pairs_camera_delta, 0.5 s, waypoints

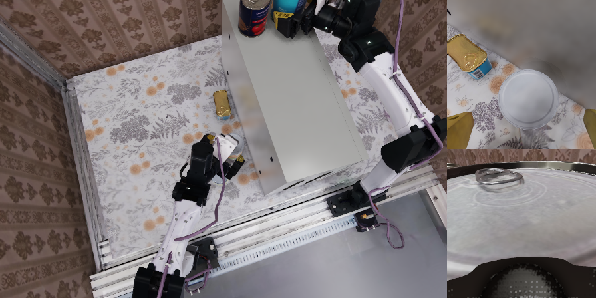R 166 -377 732, -79 -52 32, 59 -78 21, 92. L 10 -1 902, 46 -47 75, 80 59 -12, 92. Camera 1006, 0 -24 -97

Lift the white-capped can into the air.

R: position x=+51 y=+36 z=-33 rotation rx=-1.4 ry=+1.0 rz=-0.2 grip=+1 | L: position x=-5 y=+16 z=+13 rotation rx=-5.1 ry=-1.7 rz=-0.2 grip=+1
